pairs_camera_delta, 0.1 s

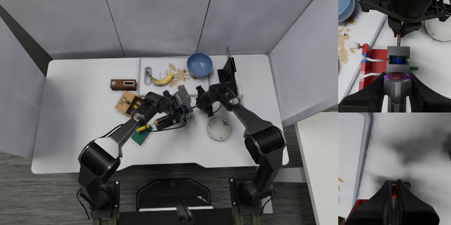R 144 -36 987, -20 20 96, 37 92 -11, 8. L 43 -18 902, 40 7 91, 40 88 -25, 29. Camera 998, 0 -30 -95

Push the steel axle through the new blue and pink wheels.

R: position x=-9 y=+3 z=-1 rotation rx=+0.0 ry=-0.1 rz=-0.5 grip=-4 | L: position x=+0 y=+0 z=+0 rotation rx=+0.0 ry=+0.1 rz=+0.0 grip=-11
